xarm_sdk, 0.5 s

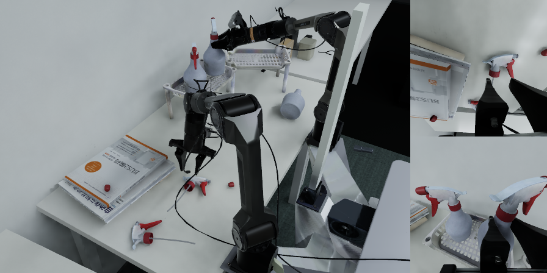R 470 -329 275, 91 26 -32, 30 -95 9, 32. L 288 134 78, 3 20 -98, -98 -18 -7, 39. Camera -174 795 834, 41 -67 -62, -85 -52 0
right.set_servo_cartesian([470.0, -329.0, 275.2, 163.7, -70.6, 33.2])
right.set_gripper_position(283)
left.set_servo_cartesian([287.6, 133.5, 78.5, -176.2, 11.1, -78.7])
left.set_gripper_position(342)

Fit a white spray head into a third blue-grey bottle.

right.set_servo_cartesian([475.7, -320.3, 243.1, 164.3, -73.5, 33.9])
right.set_gripper_position(0)
left.set_servo_cartesian([283.2, 135.9, 71.6, -177.7, 12.6, -80.8])
left.set_gripper_position(339)
